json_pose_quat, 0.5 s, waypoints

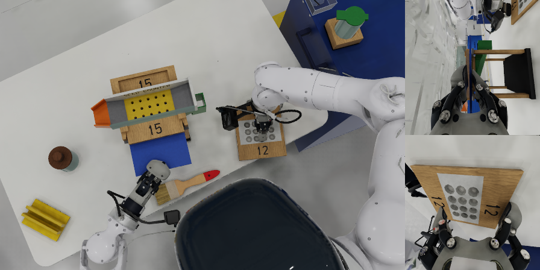R 366 -281 16, -16 10 -98, 90 -40 -19, 116. L 372 39 215, 41 -91 -1, 0 0 -100, 4. Camera 195 26 1299, 17 -11 -98, -52 -85 0
{"right": {"position": [0.366, -0.281, 0.016], "rotation": [0.086, -0.837, -0.539, 0.040], "gripper": 0.116}, "left": {"position": [0.372, 0.039, 0.215], "rotation": [0.147, -0.149, 0.693, -0.690], "gripper": 0.004}}

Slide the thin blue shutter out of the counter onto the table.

{"right": {"position": [0.327, -0.265, 0.016], "rotation": [0.085, -0.836, -0.540, 0.041]}, "left": {"position": [0.341, 0.049, 0.215], "rotation": [0.146, -0.149, 0.693, -0.690], "gripper": 0.000}}
